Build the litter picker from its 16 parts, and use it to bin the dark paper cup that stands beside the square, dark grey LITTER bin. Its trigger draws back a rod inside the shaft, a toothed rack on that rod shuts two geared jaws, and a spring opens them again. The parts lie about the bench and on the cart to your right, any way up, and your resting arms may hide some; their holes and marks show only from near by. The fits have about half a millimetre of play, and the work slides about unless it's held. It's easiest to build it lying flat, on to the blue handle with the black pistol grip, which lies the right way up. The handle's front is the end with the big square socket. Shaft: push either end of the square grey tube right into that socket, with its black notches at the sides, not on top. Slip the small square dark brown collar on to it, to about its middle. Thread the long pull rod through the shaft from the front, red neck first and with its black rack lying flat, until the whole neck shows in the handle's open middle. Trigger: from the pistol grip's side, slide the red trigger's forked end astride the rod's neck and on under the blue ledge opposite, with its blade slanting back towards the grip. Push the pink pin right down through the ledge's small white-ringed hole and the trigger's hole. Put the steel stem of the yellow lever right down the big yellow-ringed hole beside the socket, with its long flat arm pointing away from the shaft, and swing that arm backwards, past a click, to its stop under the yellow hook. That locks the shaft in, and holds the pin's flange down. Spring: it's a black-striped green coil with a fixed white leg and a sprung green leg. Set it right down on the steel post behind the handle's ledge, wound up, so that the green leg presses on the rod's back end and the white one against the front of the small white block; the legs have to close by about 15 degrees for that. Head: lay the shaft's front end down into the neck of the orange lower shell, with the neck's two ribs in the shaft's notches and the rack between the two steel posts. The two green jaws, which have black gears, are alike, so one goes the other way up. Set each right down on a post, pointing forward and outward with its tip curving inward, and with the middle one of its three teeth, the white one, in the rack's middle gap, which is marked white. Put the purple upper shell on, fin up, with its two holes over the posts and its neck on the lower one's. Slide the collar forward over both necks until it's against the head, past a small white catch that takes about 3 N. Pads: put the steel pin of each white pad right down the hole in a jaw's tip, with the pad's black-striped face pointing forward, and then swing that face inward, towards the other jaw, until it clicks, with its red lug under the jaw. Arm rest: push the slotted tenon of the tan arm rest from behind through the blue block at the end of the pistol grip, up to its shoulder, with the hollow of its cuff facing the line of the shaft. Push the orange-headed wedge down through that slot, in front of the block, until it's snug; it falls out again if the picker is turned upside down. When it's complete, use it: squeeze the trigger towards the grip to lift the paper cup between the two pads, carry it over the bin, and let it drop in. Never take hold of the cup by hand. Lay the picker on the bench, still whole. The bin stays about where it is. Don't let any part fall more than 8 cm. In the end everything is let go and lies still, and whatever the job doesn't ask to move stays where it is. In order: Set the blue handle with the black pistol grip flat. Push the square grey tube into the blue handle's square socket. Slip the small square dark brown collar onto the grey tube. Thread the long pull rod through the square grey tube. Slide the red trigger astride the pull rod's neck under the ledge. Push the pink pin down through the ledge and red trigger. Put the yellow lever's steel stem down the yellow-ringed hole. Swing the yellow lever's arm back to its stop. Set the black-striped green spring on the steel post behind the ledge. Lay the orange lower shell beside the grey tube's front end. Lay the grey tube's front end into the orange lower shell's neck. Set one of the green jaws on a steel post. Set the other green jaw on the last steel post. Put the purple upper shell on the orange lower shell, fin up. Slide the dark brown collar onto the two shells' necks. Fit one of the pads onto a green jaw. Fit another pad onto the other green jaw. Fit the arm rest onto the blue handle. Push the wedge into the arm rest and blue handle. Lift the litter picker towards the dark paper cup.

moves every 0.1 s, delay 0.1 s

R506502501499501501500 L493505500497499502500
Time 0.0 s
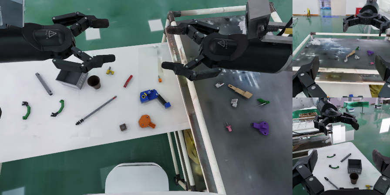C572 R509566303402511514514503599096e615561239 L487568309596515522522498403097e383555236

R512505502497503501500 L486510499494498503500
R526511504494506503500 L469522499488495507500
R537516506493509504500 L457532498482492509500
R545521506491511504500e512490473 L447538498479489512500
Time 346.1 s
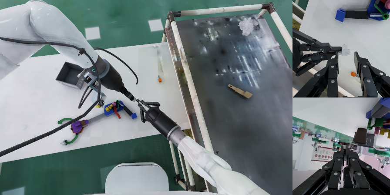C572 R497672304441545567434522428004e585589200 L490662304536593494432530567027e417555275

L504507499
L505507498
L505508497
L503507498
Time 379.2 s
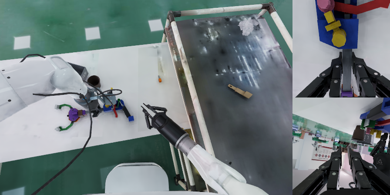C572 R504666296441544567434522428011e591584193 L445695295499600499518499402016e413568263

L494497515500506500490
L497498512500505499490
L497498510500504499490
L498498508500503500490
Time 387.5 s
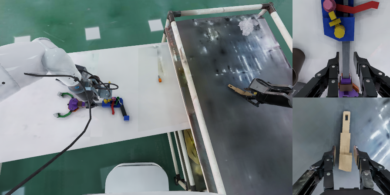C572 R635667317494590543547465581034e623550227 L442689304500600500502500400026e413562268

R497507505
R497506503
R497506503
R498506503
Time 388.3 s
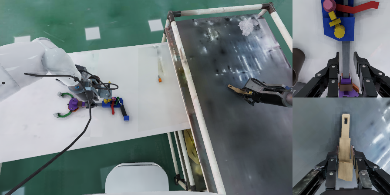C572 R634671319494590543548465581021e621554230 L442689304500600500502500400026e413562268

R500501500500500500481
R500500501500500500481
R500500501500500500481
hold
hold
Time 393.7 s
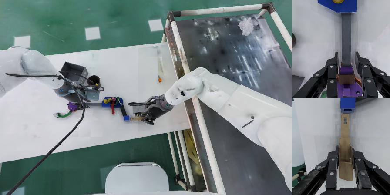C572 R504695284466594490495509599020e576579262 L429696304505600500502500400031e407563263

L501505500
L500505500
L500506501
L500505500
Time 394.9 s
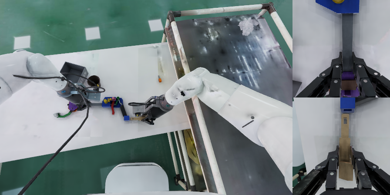C572 R504695284466594490495509599020e576579262 L429700304505600500502500400016e409565263

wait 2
R499500501
R497501503
R495501503
R494500503
R495499502
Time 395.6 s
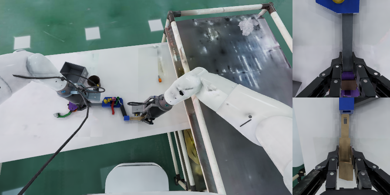C572 R503696285466594490495509599020e574579262 L429700304505600500502500400016e409565263

R497500501
R496500501
R496500500
R493499500e498496505
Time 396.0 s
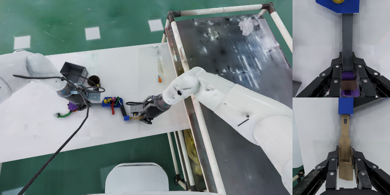C572 R502696285466594490495509599020e573579263 L429700304505600500502500400016e409565263

R491499500e496496506
R488499502
R488499502
R488499501
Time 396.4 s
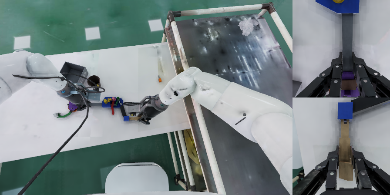C572 R499696285466594490495509599020e571578264 L429700304505600500502500400016e409565263

R489499501
R489499501
R489499501
R490499501
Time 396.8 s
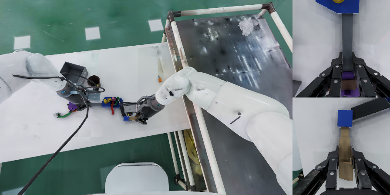C572 R495696285467594490495509599020e569578265 L429700304505600500502500400016e409565263

R490498501e497496506
R489498500e496496506 L502500500
R489498501 L502500500
R489499500 L502500500
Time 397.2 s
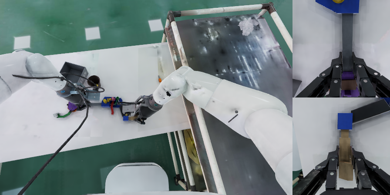C572 R494696285467594490495509599020e567578267 L428700304505600500502500400016e409565263

R489499500 L503500500
R490498500 L503500499
R500500500500500500490 L504500499
R500500500 L504500499
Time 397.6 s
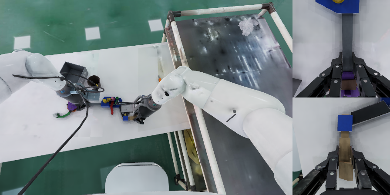C572 R493696285467594490495509599020e566578267 L428700304505600500502500400016e409565263

L504500500
L502500500
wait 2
R500498500
R500497499500500501490
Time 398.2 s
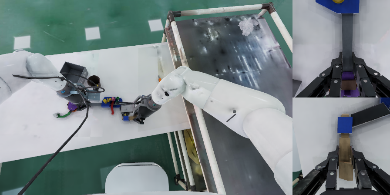C572 R493696285467594490495509599020e566578267 L429700304505600500502500400016e409565263

R497497500
R495498500
R491498500
R490498500
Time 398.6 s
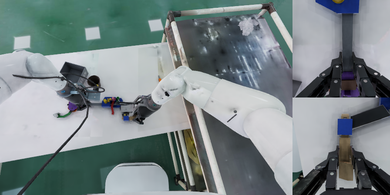C572 R492695285467594490495509599020e566577267 L429699304505600500502500400016e409565263

R492498500e499498503
R491498500e499497503
R489498500
R488497500
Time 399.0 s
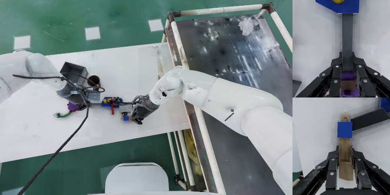C572 R491696284468594490496509599020e565577268 L429700304505600500502500400016e409565263

R487497501
R487496501
R487496501501500503490
R488496501501500503490
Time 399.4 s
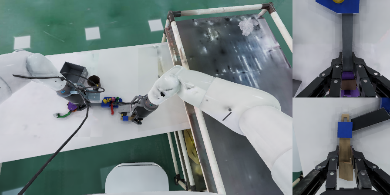C572 R490696284468594489496510599020e563577268 L429700304505600500502500400016e409565263

R488496501
R488496501
R488496501
R488496501
R488496501
R488496501
R491497501
R494498500
R497499500
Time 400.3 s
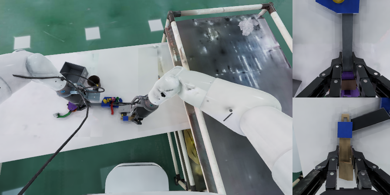C572 R490696284468594490496509599020e564577268 L429700304505600500502500400016e409565263

R499499500
R499499500500500501514
R498499500500500501510
R498499500500500501508
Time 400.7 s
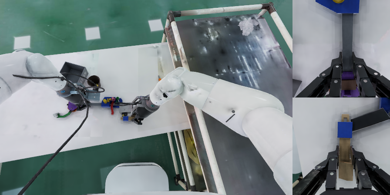C572 R490696284466594490495509600024e566577267 L429700304505600500502500400016e409565263

hold
hold
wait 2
R502496500
R504491501
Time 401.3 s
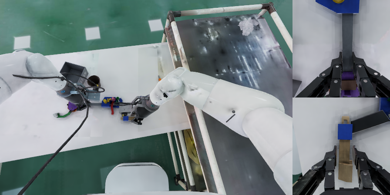C572 R489695284465593490495509600028e566577267 L429700304505600500502500400016e409565263

R510483505502498499500
R515476510504496499500
R523477522510487498500 L500501500500499500514
R531481531515479496500 L500500500500499501512
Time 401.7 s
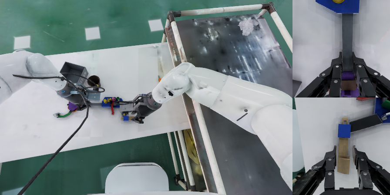C572 R492688286466594492489504599028e571574269 L429700304505600500502500400016e409565263

R535489541521471494521 L499500500500500501510
R536496547524466493521 L494500500
R537503549524465491515 L493494500
R536505550523465489500 L494488500
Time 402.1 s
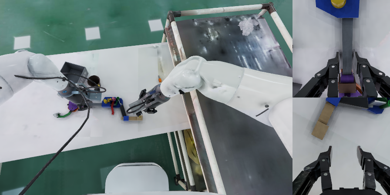C572 R504684302473596507447479582047e577568272 L430699304505600500502500400027e409564263

R535506549522465487500 L495480501
R534506549521465486500 L496476500
R534506549520465483500 L495480501
R534506549519465482500 L495486500
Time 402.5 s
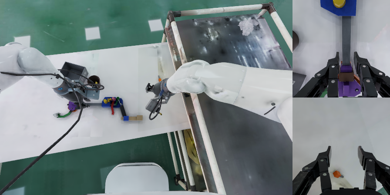C572 R518687321482595525410474535049e579565273 L430692304505600500502500400027e405561263

R529504545517467482500 L496493499
R526504541514471483500 L497497500
R517503529510480487500 L498500500
R509501519506488492500 L498500500
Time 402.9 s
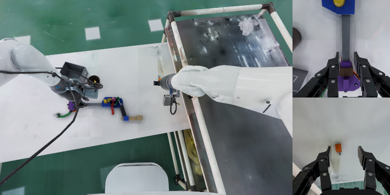C572 R530690337491591540401495489049e578564275 L429689304505600500502500400027e403559263

R502500508503494496500 L498500500
R501499504
hold
hold
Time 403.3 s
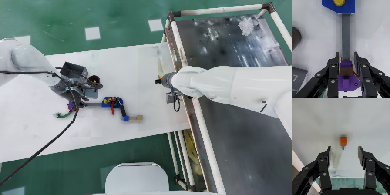C572 R531690341492590543402501481049e577564275 L429689304505600500502500400027e403559263

hold
R500505502500500500487
R500511505500500500487
R499514505499499500490
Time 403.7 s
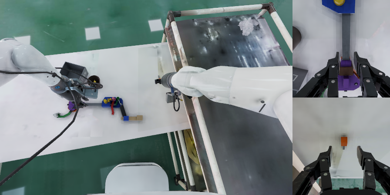C572 R532691342493590544402501481042e576564276 L429689304505600500502500400027e403559263

R497513504
R496509504
R496508502
R497506501
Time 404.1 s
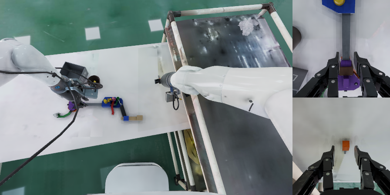C572 R532695344492590543402501481036e573566275 L429689304505600500502500400027e403559263

R498506501e497507496
R498507502e496508495
R499508502
R498506501
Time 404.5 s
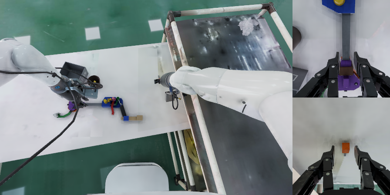C572 R532698345492590543402501480036e571568274 L429689304505600500502500400027e403559263

R497502501500500501463
R498501500500500501463
R500500500500500500475
R501500500500500500487
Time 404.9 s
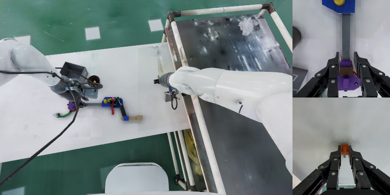C572 R531699345492590543402500480013e570569274 L429689304505600500502500400027e403559263

R501500500500500500487
R501500500500500500487
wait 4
R495496495498503502490
R491493490495506504490
R483486482488513508490
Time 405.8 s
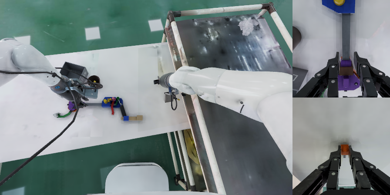C572 R530698343491591541401498483013e570568275 L429689304505600500502500400027e403559263

R477481476484518512490
R468479472482521515490
R467484468480522515490
R469487467479524515490
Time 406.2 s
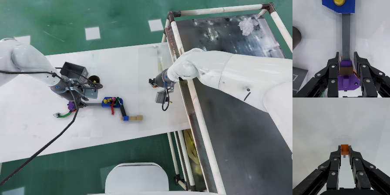C572 R520692332483596522403480511013e570563278 L429689304505600500502500400027e403559263

R465488466479524516490
R466489464480524516490
R467491462480524515490
R469492461480524515490
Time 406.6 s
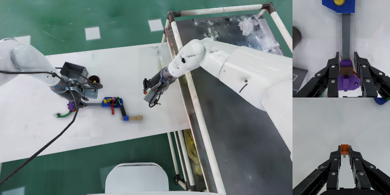C572 R506687318465594502419469550013e570563278 L429689304505600500502500400027e403559263

R470493462480525514490
R471494462480525514490
R470495462480524515490
R471495462480525514490
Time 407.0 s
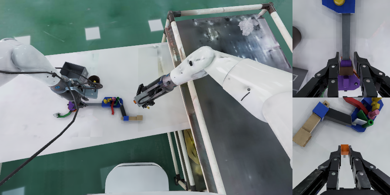C572 R492683304445583493449473582013e574569272 L429689304505600500502500400027e403559263

R472496461480526514490
R473497464483524513490
R477501465484523512490
R483503474488517508490
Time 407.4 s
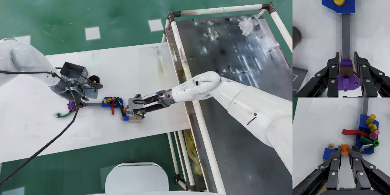C572 R480680290428569496485490598013e581578260 L429689304505600500502500400027e403559263

R490506481491511505490
R495503493496505503490
R498501497
R498499498
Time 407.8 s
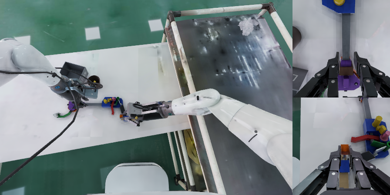C572 R476682284423564499498500600013e583583252 L429689304505600500502500400027e403559263

R498499499
hold
hold
hold
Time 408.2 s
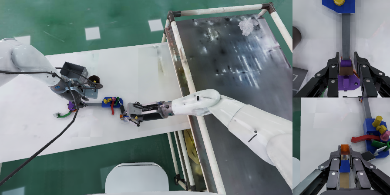C572 R476682284423564499499500600013e583583252 L429689304505600500502500400027e403559263

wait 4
R501502500
R502504500
R502505499
R501506498499501499490
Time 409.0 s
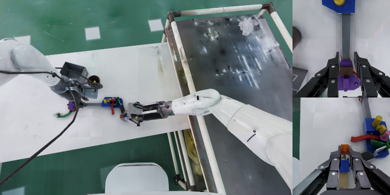C572 R476682284423564499498500600013e582583252 L429689304505600500502500400027e403559263

R500506498
R500506498
R501506498
R500504499
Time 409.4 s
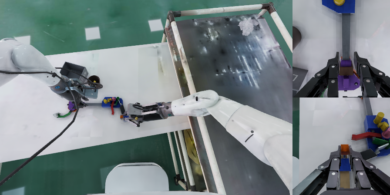C572 R477684284423564499499500600013e581584251 L429689304505600500502500400027e403559263

R500503499
R499503499
R500505499
R500506498
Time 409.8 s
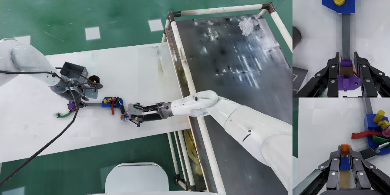C572 R477686284423564499499500600013e580584251 L429689304505600500502500400027e403559263

R500507499
R500506499
R500506499
R500506499
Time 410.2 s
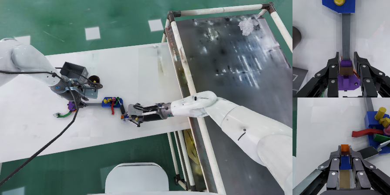C572 R477688284423564499499500600013e578585251 L429689304505600500502500400027e403559263

R500506499
R500505499
R500505499
R500504499
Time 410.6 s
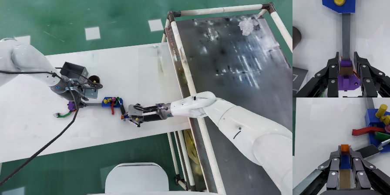C572 R477690284423564499499500600013e576586252 L429689304505600500502500400027e403559263

R500504498
R500504499
R501503499e496499504
R501503499
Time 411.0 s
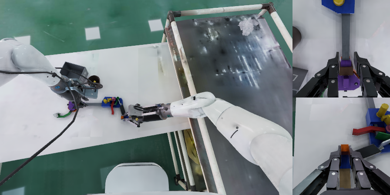C572 R477690284423564499499500600013e574586252 L429689304505600500502500400027e403559263

R502503499
R503503499
R503503500
R503503500
R503503499
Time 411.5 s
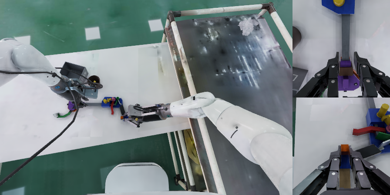C572 R476690284423564499499501600013e574586252 L429689304505600500502500400027e403559263

R502503499
R501501500500500500514
R500499500499500500508
R500499499499500500506
R498497500
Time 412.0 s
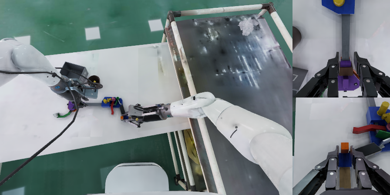C572 R477691284423564499499501600021e574586253 L429689304505600500502500400027e403559263

hold
hold
hold
R503496499 L506499501500500496523
R507494499 L512499501500501493523
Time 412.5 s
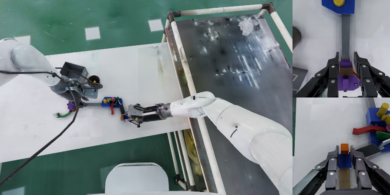C572 R477690284423564499499501600021e574586253 L429689304505600500502500400027e403559263

R512493501 L512499502500500493516
R514494501 L510499501500500494500
R513494501 L508499502500499495500
R511495501 L506500501500499497500
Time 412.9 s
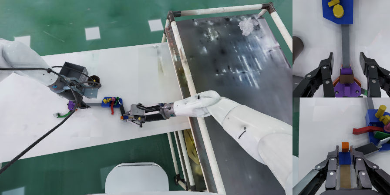C572 R480687284423563498499501600021e579584252 L433689304514599499500499400049e402559262

R509496501 L506500502500500497500
R506498502 L505500501
R506498502 L503500501
R506497501 L503500501
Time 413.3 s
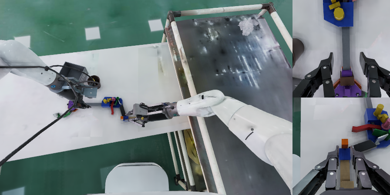C572 R482685284423564498499501600021e582583252 L434689304517599499500499400049e402560262

R507496500 L503500501
R506498500 L503500501
R504499501 L502500501
R501500500 L502500501
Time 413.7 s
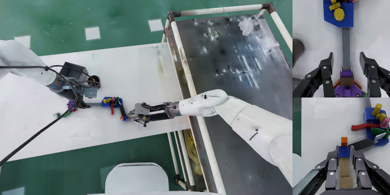C572 R484684284423564498499501600021e584582251 L434689304517599499500499400049e402560262

hold
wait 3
L500504500500499500494
L500508499500499500494
L501513498500499500490
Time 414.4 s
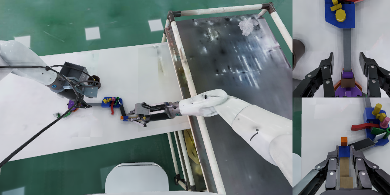C572 R484684284423564498499501600021e584582251 L435690305517599500501499400046e403560262

L502514498500499500493
L502510498
L501508499
L501508500
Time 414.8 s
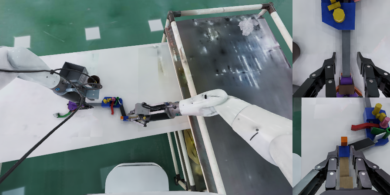C572 R484684284423564498499501600021e584582251 L435694304517598500502500400038e405563262

L502509500
L502508500
L501505500
L501505499
